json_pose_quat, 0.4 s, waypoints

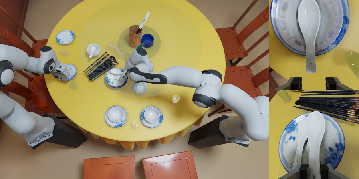R 376 90 131, -7 43 -90, 89 -37 -25, 16. L 363 596 95, -23 7 -97, -28 -96 -1, 33. Camera -225 -5 1264, 39 2 -92, 1 -100 -1
{"right": {"position": [0.376, 0.090, 0.131], "rotation": [0.207, -0.824, -0.521, -0.086], "gripper": 0.016}, "left": {"position": [0.363, 0.596, 0.095], "rotation": [0.020, -0.983, 0.140, 0.121], "gripper": 0.033}}

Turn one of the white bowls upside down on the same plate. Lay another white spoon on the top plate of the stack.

{"right": {"position": [0.384, 0.096, 0.137], "rotation": [0.226, -0.818, -0.521, -0.088], "gripper": 0.001}, "left": {"position": [0.378, 0.596, 0.088], "rotation": [0.017, -0.983, 0.143, 0.118], "gripper": 0.034}}
